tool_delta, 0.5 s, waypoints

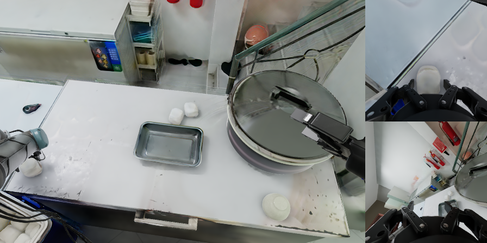R 245 400 273, -54 32 78, 59 80 8, 88. L -685 954 418, 0 100 0, 83 -1 56, 87. Camera 989, 0 83 56, 100 0 0

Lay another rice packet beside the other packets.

R500500500500500500500 L501499516500500502492
